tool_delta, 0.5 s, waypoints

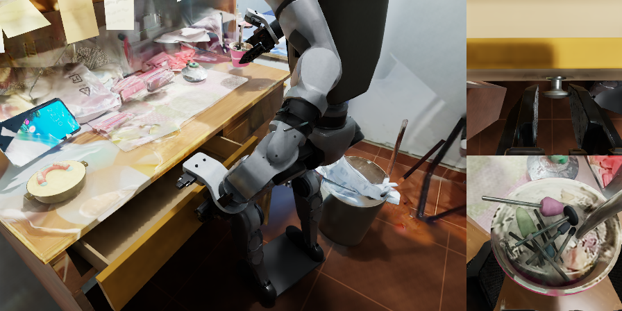R 23 289 826, -81 59 -5, -7 -1 100, 68. L -52 428 372, -45 84 31, 57 1 82, 23. Camera 467, 0 62 79, 100 0 0

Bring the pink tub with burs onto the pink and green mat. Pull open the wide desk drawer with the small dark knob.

R509475520515500491459 L487502494500498498477
